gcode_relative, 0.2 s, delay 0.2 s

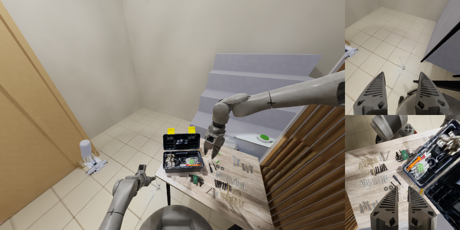R 437 -209 100, -1 -1 -100, 65 76 -2, 34. L 438 224 -193, 50 -1 -87, -1 -100 1, 119. Base. Camera 46 23 653, 84 0 -54, 0 -100 0

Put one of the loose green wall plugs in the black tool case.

T1 G91 G1 X7.2 Y-28.0 Z-19.0 A0.3 B-0.5 C-2.4 S20.4
T2 G91 G1 X0.0 Y0.0 Z0.0 A0.0 B0.0 C0.0 S119.8
